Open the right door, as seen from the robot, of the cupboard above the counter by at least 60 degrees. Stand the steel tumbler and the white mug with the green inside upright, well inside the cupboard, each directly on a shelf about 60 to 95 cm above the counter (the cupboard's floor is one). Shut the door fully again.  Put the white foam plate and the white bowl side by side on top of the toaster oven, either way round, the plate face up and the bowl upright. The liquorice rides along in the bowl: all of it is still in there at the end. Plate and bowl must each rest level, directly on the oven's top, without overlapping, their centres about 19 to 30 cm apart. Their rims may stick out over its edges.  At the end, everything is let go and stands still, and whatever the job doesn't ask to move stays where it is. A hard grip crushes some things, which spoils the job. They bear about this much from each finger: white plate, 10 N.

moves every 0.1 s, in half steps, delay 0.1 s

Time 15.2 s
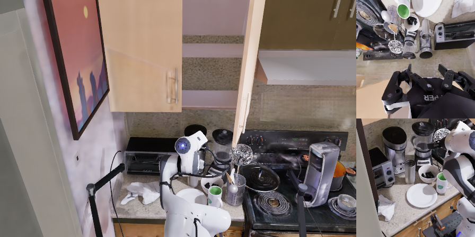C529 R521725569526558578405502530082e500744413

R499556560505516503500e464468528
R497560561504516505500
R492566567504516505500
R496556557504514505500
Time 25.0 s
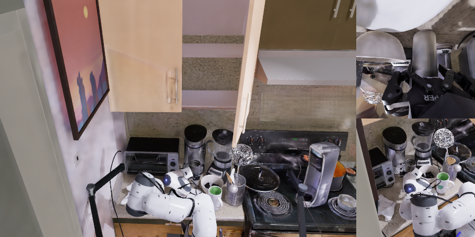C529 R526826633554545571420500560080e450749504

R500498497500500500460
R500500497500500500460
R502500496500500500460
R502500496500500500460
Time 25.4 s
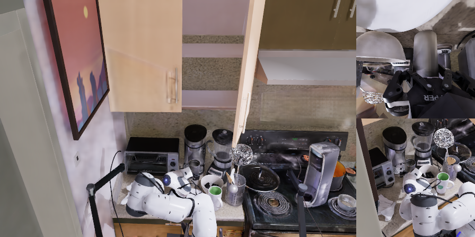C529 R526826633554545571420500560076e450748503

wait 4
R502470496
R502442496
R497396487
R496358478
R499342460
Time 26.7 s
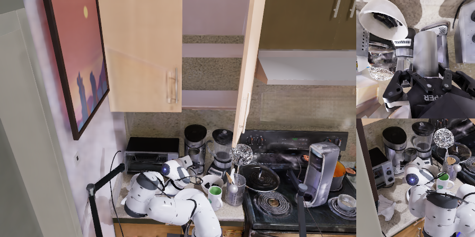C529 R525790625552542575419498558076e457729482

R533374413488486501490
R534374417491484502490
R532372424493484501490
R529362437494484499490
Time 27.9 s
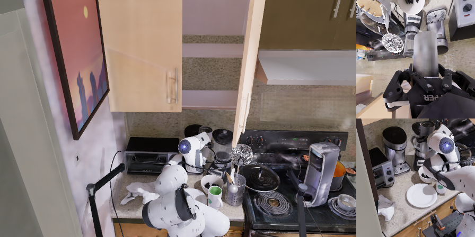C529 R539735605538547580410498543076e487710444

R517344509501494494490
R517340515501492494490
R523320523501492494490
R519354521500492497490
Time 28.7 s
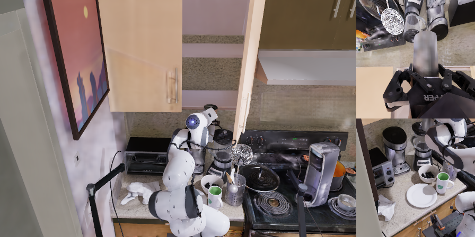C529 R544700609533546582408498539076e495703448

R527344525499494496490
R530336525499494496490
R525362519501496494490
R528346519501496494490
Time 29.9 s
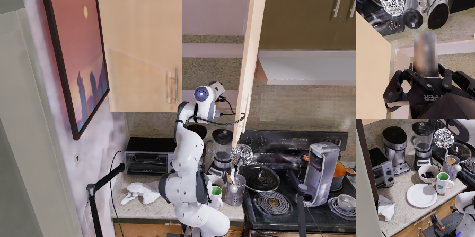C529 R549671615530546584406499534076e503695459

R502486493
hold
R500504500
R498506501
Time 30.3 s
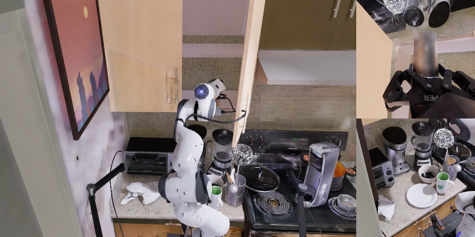C529 R550668615531546584406500535076e503694460

R498504501
R498504501
R498504501
R498504501
R498504501
R498504501
hold
R509504528
R519504556
R529502582
R528492577
R531484588
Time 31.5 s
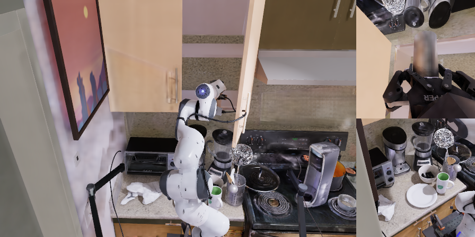C529 R552671621530547583406499534076e505692464

R532480592
R533478601
R525478584
R526478589
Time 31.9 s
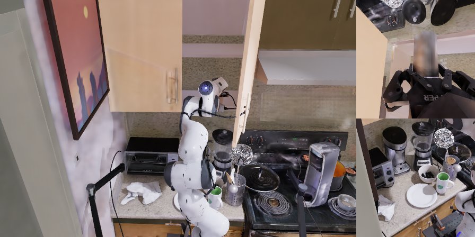C529 R557672632530548583406501534076e509689474

R527476593506502501490
R531476601507502499490
R524476585506502501490
R525478590507500502490
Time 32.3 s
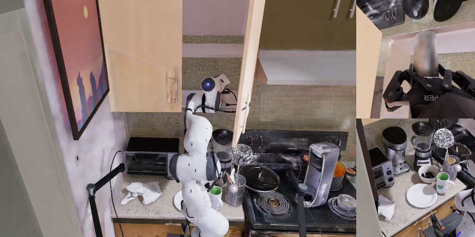C529 R561672643531548582406502534076e515687484

R526478594507500502490
R525478597507500502490
R521478588507500502490
R519480579507500502490
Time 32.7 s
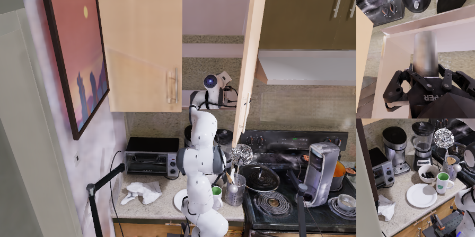C529 R566673654531548582406502535076e522687493

R514480570507500502490
R510480561507500502490
R505482552507500502490
R502488542505500503490
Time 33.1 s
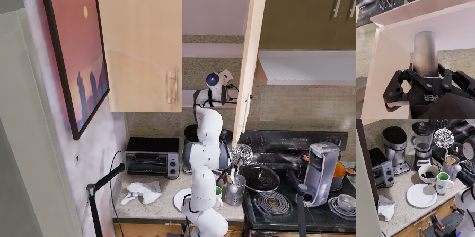C529 R569673662531547583406502535076e528688501

R499494531
R494498525
R493500521
R490498520
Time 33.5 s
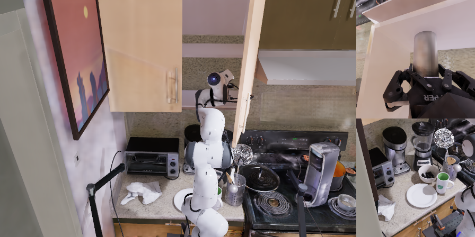C529 R570674665531547583406501535076e531688503

R490500516
R490504516
R488504514
R488504514
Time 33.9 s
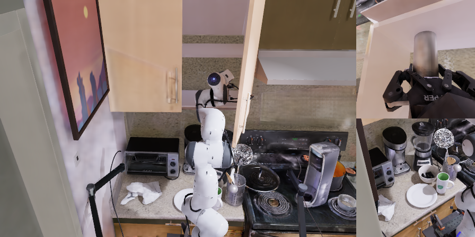C529 R571674665531547583406501535076e531689504

R487504513
R489504511
R489504511503500500514
R489504511503500500506
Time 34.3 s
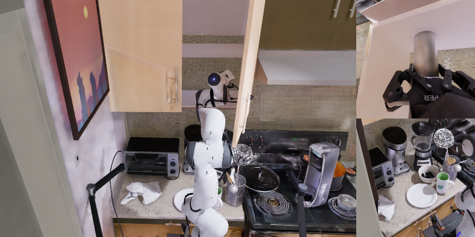C529 R571674665531547583406501535076e531689504

R489504511503500500506
R491502507
R495502504
hold
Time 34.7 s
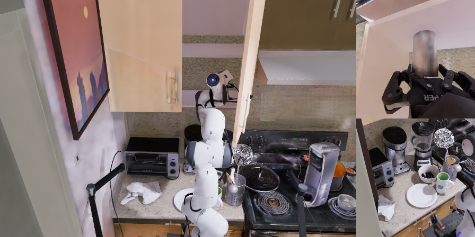C529 R569674667531545583406500535082e532689505

hold
hold
hold
hold
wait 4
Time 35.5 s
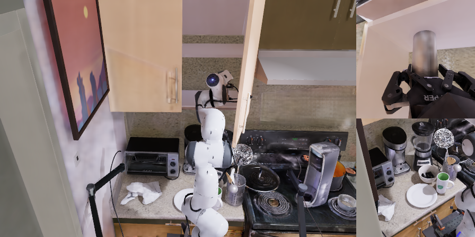C529 R569674667531545584406500535082e531689504

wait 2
R492488473
R483474450
R481472444
R475474423
R472480405
R475490410494500499500
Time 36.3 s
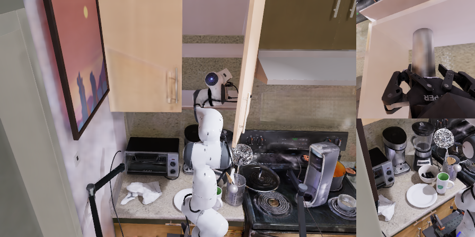C529 R566668661531543585406498535082e527688499

R478506400492504499500
R479522392490506500500
R478532385490506500500
R482532400490506500500
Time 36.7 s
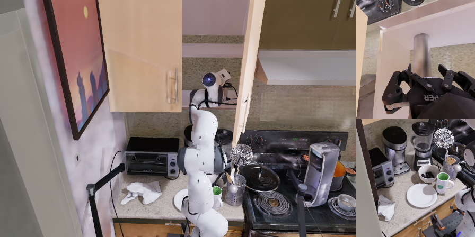C529 R563667650533544584407498537082e520687490

R481534395490506500500
R479538392491506502500
R478540385491506502500
R481536401493506501500
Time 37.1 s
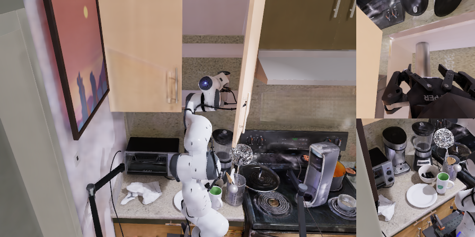C529 R560670638536546582409499541082e512688480

R479546402490504500500
R475556403490504500500
R472566400488504501500
R479558415491504502500
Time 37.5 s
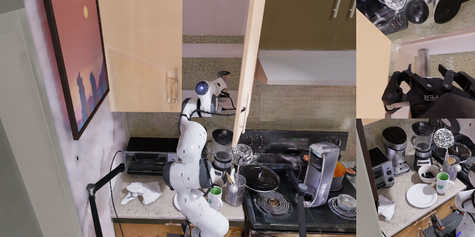C529 R557674627538548579410500543082e505691470

R477568422491504502460
R474580429488504501460
R471594431487504503460
R476578443490502503466
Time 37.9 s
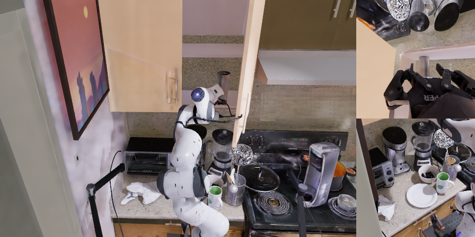C529 R554681619540550577411503545067e501694463

R476584453490502503474
R475590461490502503482
R471602467490502503491
R476584473491502502500
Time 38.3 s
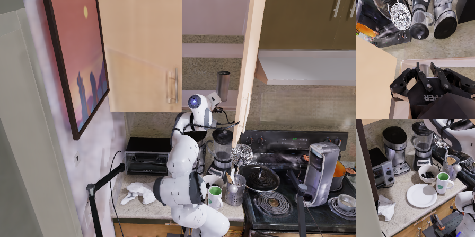C529 R551693614541554574411505545036e497697458

R477584477493502501500
R478586484493500501500
R476596489493500501500e485516481
R480580490
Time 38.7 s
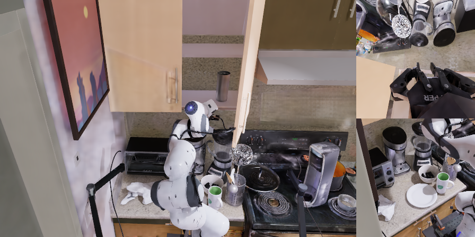C529 R547707612541558570411508545036e495699455

R483580491494500499500
R484582490493500498500
R483590491492500496500
R487576490495502497500
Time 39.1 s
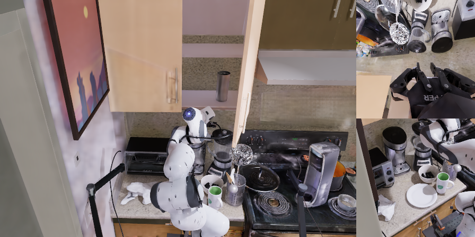C529 R544719612540562568411509544036e494700454

R487578490495502497500
R487580490493502495500
R485588491493502495500
R491572492493502495500
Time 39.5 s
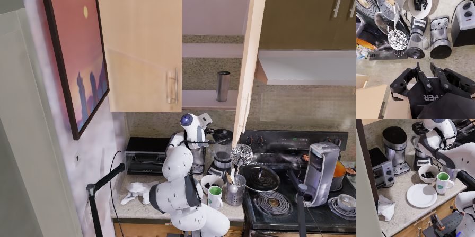C529 R541732612540564565410511543036e493700454

R492576493493502495500
R493580495493502495500
R492590496493502495500
R498576497493502495500
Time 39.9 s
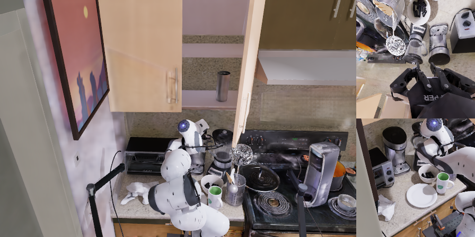C529 R537743611540567563410514542036e492701455

R502578499493504495500
R503580500493504495500
R501590502493504495500
R504574502495504497500
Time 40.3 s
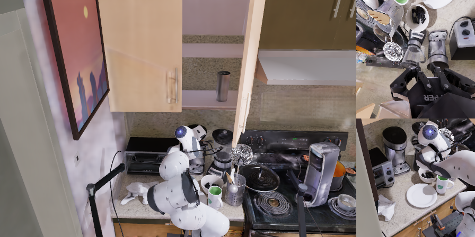C529 R534755611540569560410517541036e491700457

R505578503495504497500
R507580505495504497500
R507592505495504497500
R508576504495504497500
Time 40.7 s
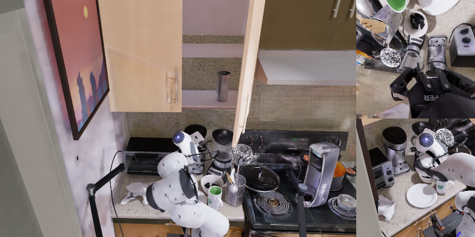C529 R532767611541570558411519541036e489700461

R511580504495504497500
R511582504495504497500
R509592505496506498500
R511578504498506497500
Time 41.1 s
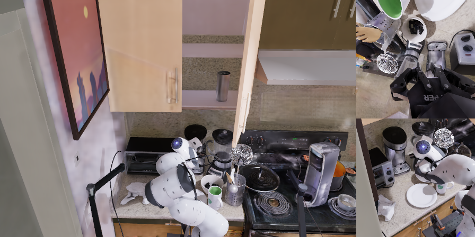C529 R531780611542572555411520541036e487699467

R514580505498506497500
R515582506498506497500
R517590505499506498500
R518578506499506498500
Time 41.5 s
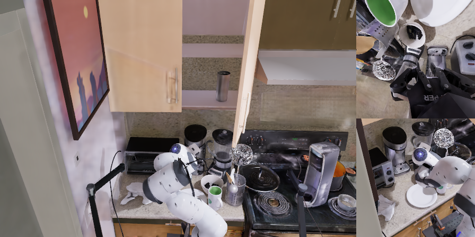C529 R530792612544572554412522542036e484700475

R519570505499506498500
R519560505499506498500
R519554505
R518548504
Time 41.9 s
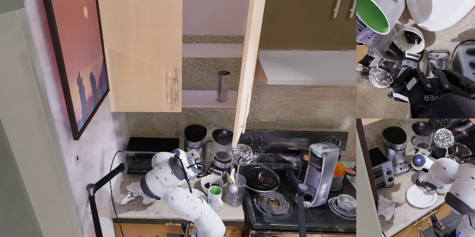C529 R531801612545573552413522543036e480701482

R518540504
R518534504500504500500
R518530504
R518526504
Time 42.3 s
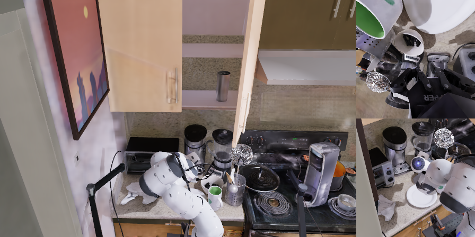C529 R531806613545573552413522544036e479702486

R518526504
R518524504500504497500
R517520502
R518514504
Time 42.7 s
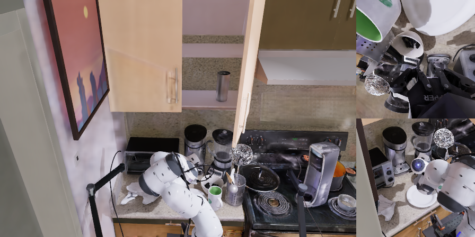C529 R531809613545573552413522544036e478703489

R518506504
R519502505
R519500505
R519500505
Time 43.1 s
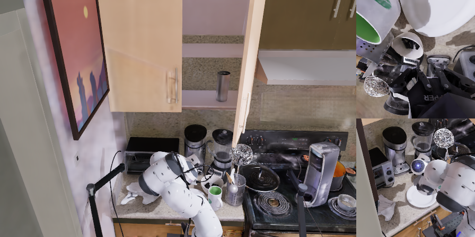C529 R531810613545573552413522544036e477703490

R517500505
R511498504
R505498503
R501496504
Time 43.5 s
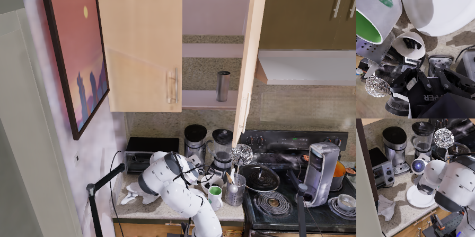C529 R533811613546572551414523546036e477704491

hold
hold
hold
hold
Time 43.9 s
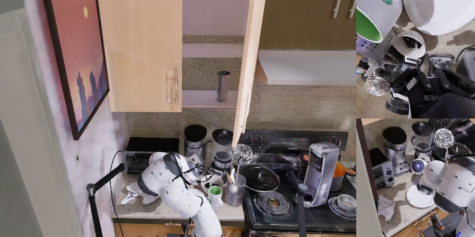C529 R533810613547572552414523546036e476705492

hold
R505526503
R511550511
R516568518
R521574524
R523568530
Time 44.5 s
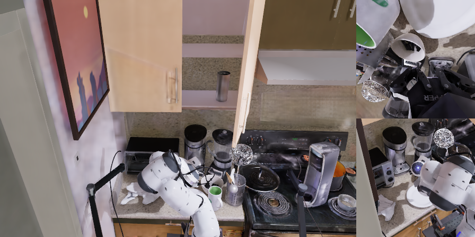C529 R535819614546573551414523546036e474708499

R522560531
R515538526
R513530526
R510526525
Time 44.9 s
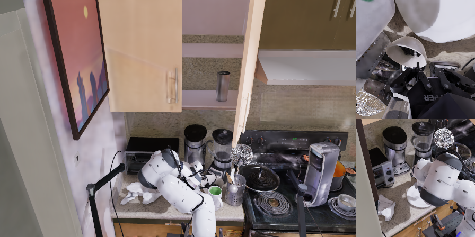C529 R538827617547573550414523546036e473712510

R507524525
R506516521
R506512521
R505508519
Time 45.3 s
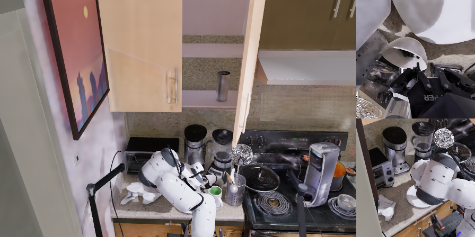C529 R540831619547573550414523546036e472715515

R504508518
R505508519
R505510519
R503510520
